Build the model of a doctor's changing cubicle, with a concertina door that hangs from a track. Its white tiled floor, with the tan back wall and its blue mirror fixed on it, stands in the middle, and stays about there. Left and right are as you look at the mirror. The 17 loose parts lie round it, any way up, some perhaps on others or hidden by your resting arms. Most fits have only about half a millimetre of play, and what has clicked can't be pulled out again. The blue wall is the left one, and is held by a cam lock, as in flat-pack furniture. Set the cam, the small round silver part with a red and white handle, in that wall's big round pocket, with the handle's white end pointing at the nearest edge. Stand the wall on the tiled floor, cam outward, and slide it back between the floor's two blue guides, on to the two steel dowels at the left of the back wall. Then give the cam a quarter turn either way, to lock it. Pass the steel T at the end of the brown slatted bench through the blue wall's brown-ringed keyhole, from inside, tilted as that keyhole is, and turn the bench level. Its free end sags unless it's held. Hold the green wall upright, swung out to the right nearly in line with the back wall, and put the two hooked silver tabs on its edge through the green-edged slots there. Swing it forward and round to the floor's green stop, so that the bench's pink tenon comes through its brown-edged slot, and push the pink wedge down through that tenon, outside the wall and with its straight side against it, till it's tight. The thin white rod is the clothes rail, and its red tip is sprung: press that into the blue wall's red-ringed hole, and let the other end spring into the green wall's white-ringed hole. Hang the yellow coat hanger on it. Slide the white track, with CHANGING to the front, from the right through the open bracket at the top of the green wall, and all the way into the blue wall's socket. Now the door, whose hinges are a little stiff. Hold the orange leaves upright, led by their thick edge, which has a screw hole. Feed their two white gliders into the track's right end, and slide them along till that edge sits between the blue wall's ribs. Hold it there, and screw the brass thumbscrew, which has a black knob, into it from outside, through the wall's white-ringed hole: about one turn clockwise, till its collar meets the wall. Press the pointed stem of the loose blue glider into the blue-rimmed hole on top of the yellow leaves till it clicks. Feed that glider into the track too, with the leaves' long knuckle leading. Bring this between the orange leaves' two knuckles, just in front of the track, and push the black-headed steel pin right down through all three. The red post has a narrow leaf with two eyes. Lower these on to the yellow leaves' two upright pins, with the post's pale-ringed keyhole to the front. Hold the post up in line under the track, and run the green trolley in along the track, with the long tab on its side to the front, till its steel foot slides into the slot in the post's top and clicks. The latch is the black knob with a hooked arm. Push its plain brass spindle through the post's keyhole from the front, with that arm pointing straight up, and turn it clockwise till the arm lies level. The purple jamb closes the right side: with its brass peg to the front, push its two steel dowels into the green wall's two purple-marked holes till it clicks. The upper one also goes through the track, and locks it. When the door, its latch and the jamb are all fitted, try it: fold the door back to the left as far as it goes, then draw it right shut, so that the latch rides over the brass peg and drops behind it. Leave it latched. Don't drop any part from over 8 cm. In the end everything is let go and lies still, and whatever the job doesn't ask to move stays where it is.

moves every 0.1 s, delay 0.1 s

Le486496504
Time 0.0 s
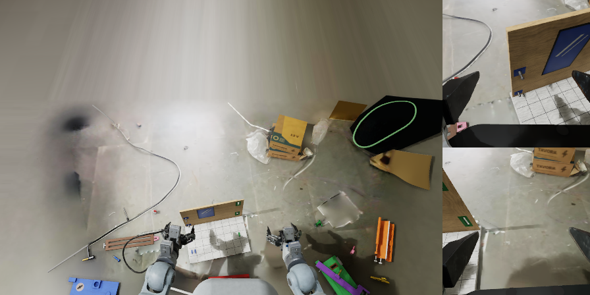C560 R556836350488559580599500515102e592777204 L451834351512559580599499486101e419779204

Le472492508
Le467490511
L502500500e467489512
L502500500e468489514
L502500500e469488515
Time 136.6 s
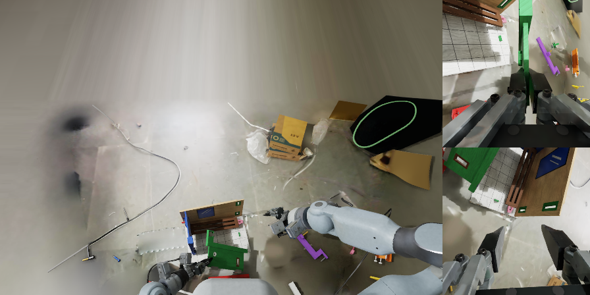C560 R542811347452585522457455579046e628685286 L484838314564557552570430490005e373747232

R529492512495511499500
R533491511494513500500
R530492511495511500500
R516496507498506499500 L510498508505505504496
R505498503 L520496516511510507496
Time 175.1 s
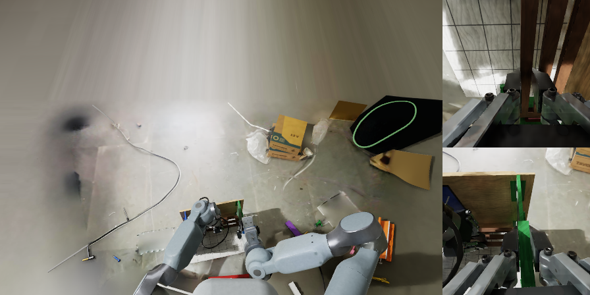C560 R516831354490569572598496517013e604734311 L495876356526596505481501598012e436790272

R495501500
R496501500
R496501500
R495501500
R495501500
R496501500
R496501500
R495501500
R495501500
R496501500
R496501500
R495501500
R495501500
R498501500500500500514 L501500500500499500514
R500501500500500500510 L501500500500499500506
R499501500500500500516
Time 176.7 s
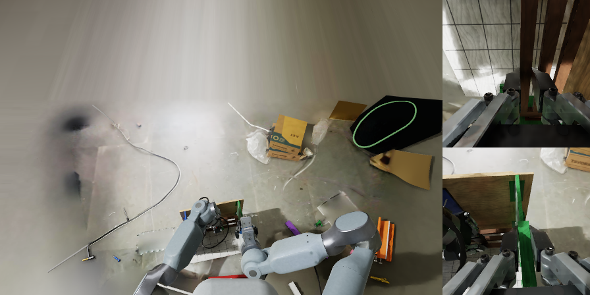C560 R516831354492569572599496515022e602736312 L495874357527596505480501598018e436790272

R499500499500500500510 L499504497
R499500498500499500507 L499505497
R498500498 L499505497
R498499498 L499505497
R498499498 L499504497
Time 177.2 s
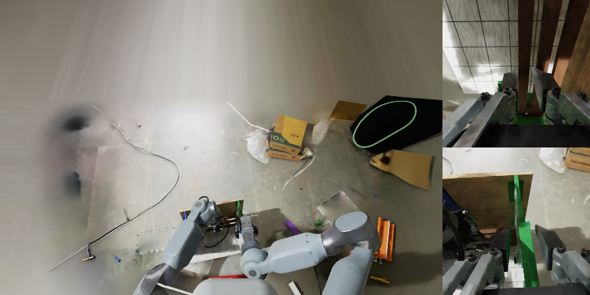C560 R516831354492569572599495515031e602737312 L495874357527596505480500598017e436790272

R498500499 L499504497
R498500499 L499504497
R498499498 L499504497
R498499498 L499504497
R498500498 L499503497
R498500498 L499503497
R498499499 L500503497
R498499499 L500503497
R498500498 L499503498
R498500498 L499502498
R498499498 L500502498
R498499498 L500502498
R498500498 L500502498
R498500499 L500502498
R498499499 L500502498
R498499498 L500501498
R498500498
R498500499
R498499499e507510491
R499499498e514520482
R499501497e516525476
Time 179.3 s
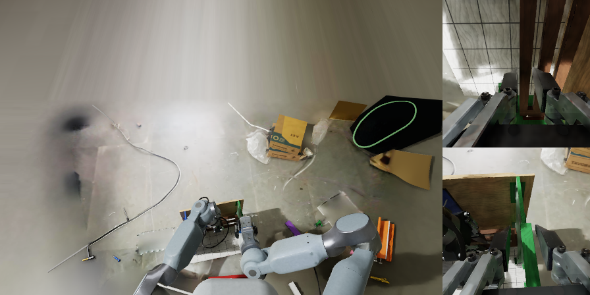C560 R516831354492569572599495516031e603740309 L495875356527596505479500598017e436790272

R498501497e514526476
R498500498e512526475
R499500498e511525474
R498500497e509525473
R498500497e507525472
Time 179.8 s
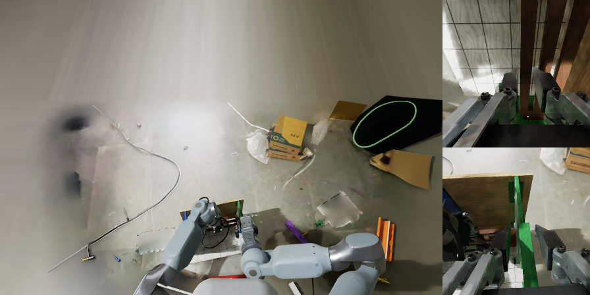C560 R517831354492569572599495516031e609752296 L495875356527596505480500598017e436790272

R498500498e506525471
R498500498e504524470
R498500498e502524470
R498500498e501523470
R499500498e499522470
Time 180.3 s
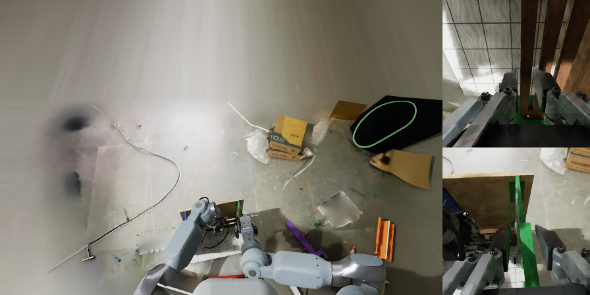C560 R517831354492569572599495516031e610764282 L495875356527596505480500598017e436790272

R498500498e497522469
R497500497e495522468
R498500497e493521468
R498500498e492520468
R498499499e490519469
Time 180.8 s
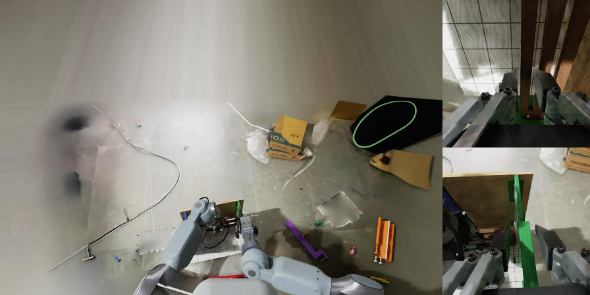C560 R517831354492569572599495516031e607775267 L495875356527596505480500598017e436790272

R498499498e489518469
R499500498e487517469
R498500498e485516469
R499499499e488512476
hold
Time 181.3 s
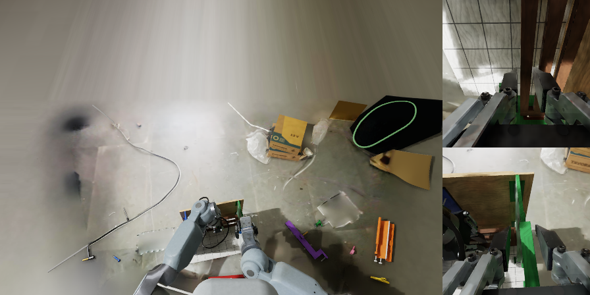C560 R516831354492569572599495516031e602782254 L495875356527596505480500598017e436790272

hold
R497498499
R497498499
R498499499
R498498500
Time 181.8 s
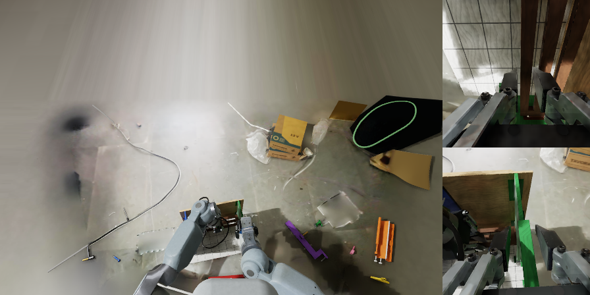C560 R516831354492569572599495516031e600783252 L495875356527596505480500598017e436790272

R498498500
R498498500
R498498500
R498498500
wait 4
R501491490 L496487499
R503482481 L493474498
R503477475e515490500 L491466501
R503477475e516489504 L492465501
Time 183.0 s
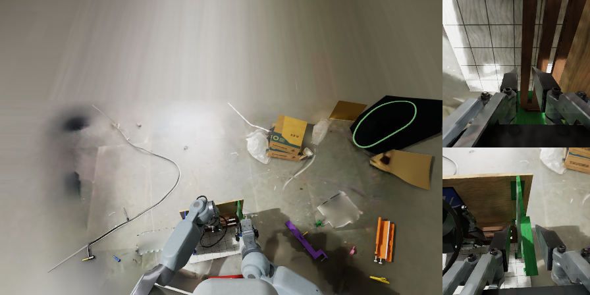C560 R517826348492569572599495515031e603781250 L492867355526596504479502598017e431789271

R515485485501502502519 L496467499506506499500e474494496
R529495494501504504519 L500467498511511498500e471495489
R527502498500503502513e526480496 L501479497508508498500
R525506498500503501500e522481498 L498478494506508499500
R529509498501504501500 L492471492508510500500
